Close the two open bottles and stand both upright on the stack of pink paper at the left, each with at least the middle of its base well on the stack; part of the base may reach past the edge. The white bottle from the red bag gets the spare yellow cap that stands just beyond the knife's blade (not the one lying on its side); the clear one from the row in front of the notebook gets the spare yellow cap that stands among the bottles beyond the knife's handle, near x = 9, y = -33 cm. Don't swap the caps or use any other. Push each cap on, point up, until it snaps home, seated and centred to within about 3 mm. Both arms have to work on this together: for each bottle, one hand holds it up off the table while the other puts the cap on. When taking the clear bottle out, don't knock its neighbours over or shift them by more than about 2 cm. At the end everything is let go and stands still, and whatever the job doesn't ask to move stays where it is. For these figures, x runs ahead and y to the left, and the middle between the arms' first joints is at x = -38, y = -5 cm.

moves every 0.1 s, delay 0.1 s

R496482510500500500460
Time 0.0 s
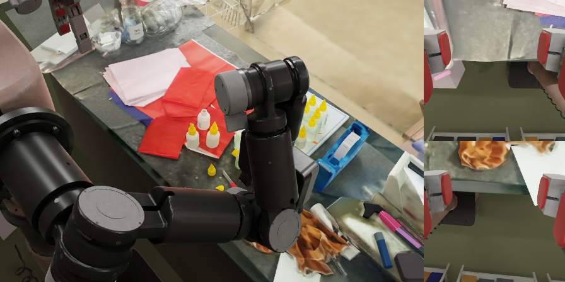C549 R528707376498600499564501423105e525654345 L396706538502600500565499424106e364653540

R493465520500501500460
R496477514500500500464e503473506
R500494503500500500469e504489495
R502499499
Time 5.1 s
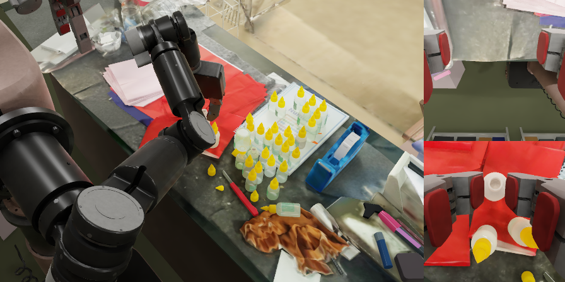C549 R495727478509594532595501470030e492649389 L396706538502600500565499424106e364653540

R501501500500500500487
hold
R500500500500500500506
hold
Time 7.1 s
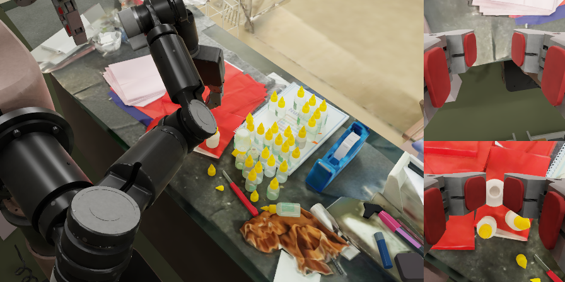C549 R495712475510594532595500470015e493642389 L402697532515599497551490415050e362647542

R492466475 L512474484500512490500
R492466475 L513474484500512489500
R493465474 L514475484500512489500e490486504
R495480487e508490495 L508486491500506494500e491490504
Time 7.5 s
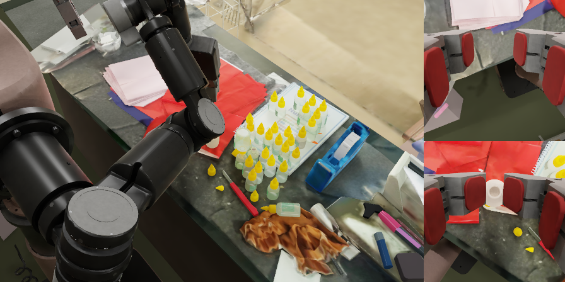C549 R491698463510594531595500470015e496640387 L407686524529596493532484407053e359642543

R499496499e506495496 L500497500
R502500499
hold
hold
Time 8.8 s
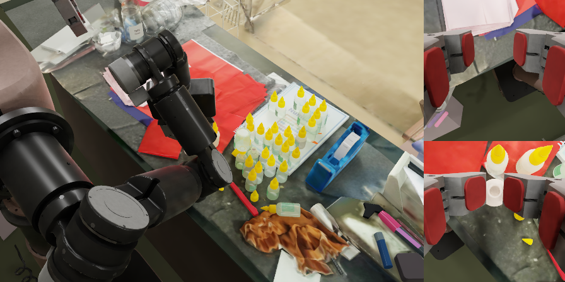C549 R486718447503594533600497500015e499666377 L409684523532594493529483406052e357639544

R481528471500491503500e492537478
R485520477501493503500e493528481
R490511486500496502500e495516488
R496504495e498505497
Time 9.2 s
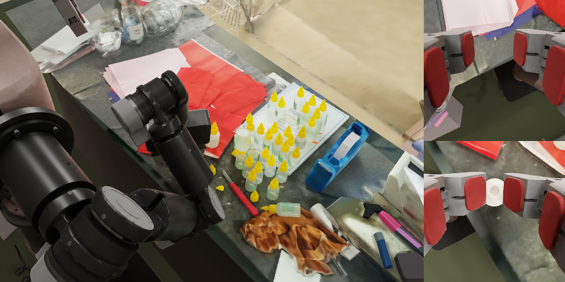C549 R479729436495594533599500513015e497680369 L409684523532594493529483406052e357639544

hold
hold
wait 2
R500500500500500500523
R500499500500500500523
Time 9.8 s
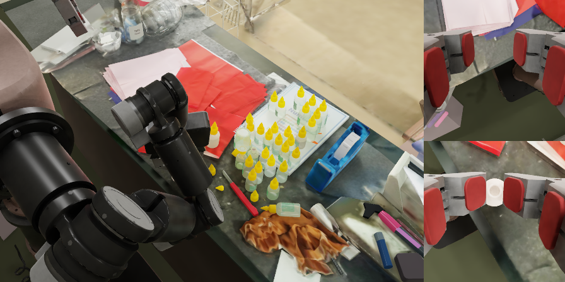C549 R478729435495594533599501514024e496681369 L409684523532594493529483406052e357639544

R502487500500500500505
R504475500
R510474502
R516476503
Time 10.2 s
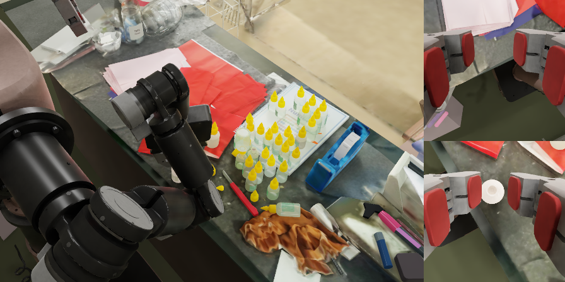C549 R480723435495594533599500514036e497677372 L409684523532594493529483406052e357639544

R510487502e511488500
R502497501e508496497
hold
hold
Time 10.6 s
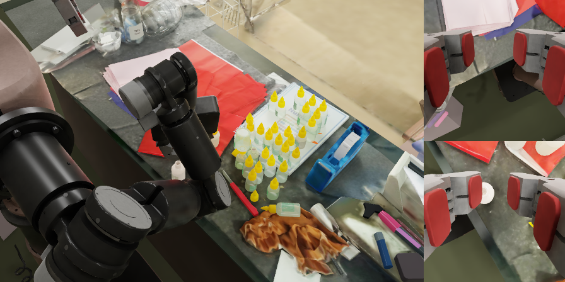C549 R483718436495594533599500514035e500673373 L409684523532594493529483406052e357639544

hold
hold
R503502501499501500500e501499500
R511508503496505500500e504494501
R520514504493510500500e507489502
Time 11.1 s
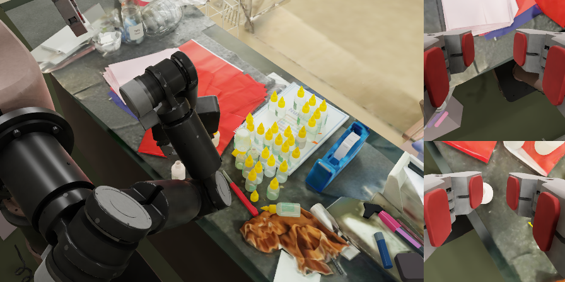C549 R485719436496595532599501512034e500672373 L409684523532594493529483406052e357639544

R527517503491513499505e509485503
R530517502491514499500e509483503
R527514501492512500500e507486503
R518509500495508500500e504491502
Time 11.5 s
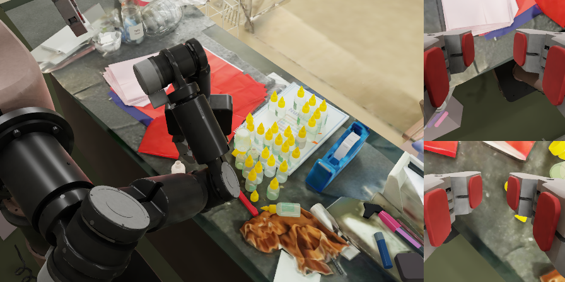C549 R496726437501598520600501493035e504667374 L409684523532594493529483406052e357639544

R507503499498503500500e502497500
hold
hold
hold
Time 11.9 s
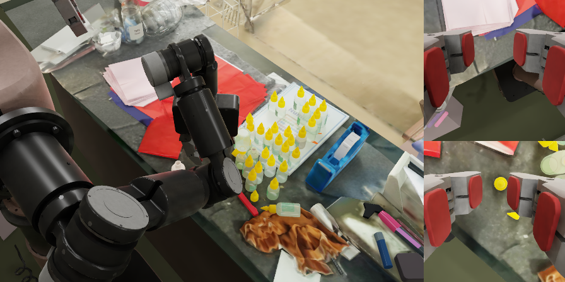C549 R499727437501599517599501488035e504665374 L409684523532594493529483406052e357640544

hold
L502502498500501500500e502501499
L508507493499503500500e503506499
L516514486497506500500e504512498
L523520479495509499500e506520496
L529526473494511497500e507526494
